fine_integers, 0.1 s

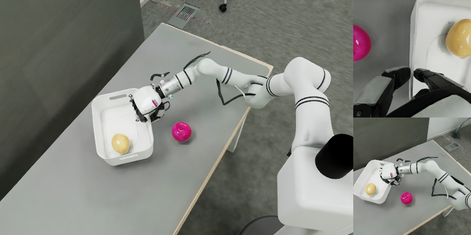R 439 225 93, 11 13 -99, 65 74 17, 2, tips 32 57 146, 30 86 151, 9 70 85, -9 71 80, -29 73 76. Camera -12 687 1143, 30 -43 -85, -83 -56 0
43862,22497,9349,10783,28826,2474,243,3172,5731,14570,2992,8550,15072,948,7020,8520,-888,7065,8017,-2912,7342,7650

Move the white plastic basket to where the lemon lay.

44059,22355,9500,10804,28790,2496,0,3168,5741,14559,2994,8560,15076,948,7020,8519,-888,7065,8017,-2912,7342,7649
